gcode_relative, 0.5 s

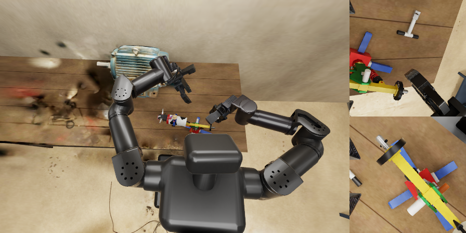R 355 -153 204, 1 6 -100, 75 66 5, 46. L 450 14 266, -38 -59 -72, -89 1 46, 103. Camera 50 92 1179, 29 2 -96, 8 -100 0

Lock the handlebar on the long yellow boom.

T1 G91 G1 X29.0 Y-19.4 Z-36.5 A11.0 B0.4 C-27.2 S47.1
